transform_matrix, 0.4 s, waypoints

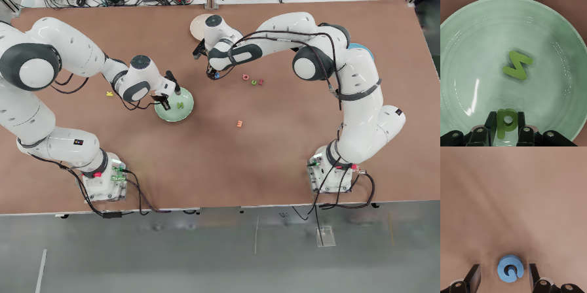R 489 -8 24, -1 -1 -100, 85 -52 0, 55. L 297 244 41, 3 -9 -100, -89 -45 1, 23. Camera -279 -1 1122, 31 -1 -95, -3 -100 0
right matrix: 0.523 0.852 -0.010 0.489 0.852 -0.523 -0.013 -0.008 -0.017 -0.002 -1.000 0.024; gripper: 0.055
left matrix: 0.450 -0.892 0.033 0.297 -0.888 -0.452 -0.086 0.244 0.092 0.010 -0.996 0.041; gripper: 0.023

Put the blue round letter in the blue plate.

right matrix: 0.522 0.853 0.000 0.495 0.853 -0.522 -0.003 -0.009 -0.002 0.002 -1.000 0.013
left matrix: 0.436 -0.899 0.044 0.298 -0.894 -0.439 -0.091 0.240 0.101 0.000 -0.995 0.030; gripper: 0.000
